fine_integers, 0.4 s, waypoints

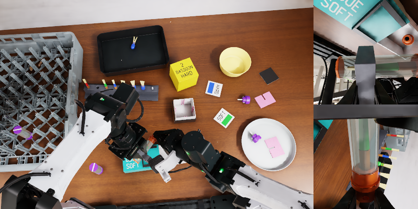R 220 -1 131, 57 66 -49, 33 37 87, 19. L 166 54 152, -33 -37 -87, 74 -67 0, 16. Camera 21 11 915, 36 -2 -93, -8 -100 -1
21961,-87,13102,8615,22973,13403,1920,16555,5425,15159,26053,11505,-6893,1571

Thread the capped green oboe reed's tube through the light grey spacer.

21951,-92,13083,8627,22965,13376,1504,17399,4667,15149,25980,11608,-6955,0
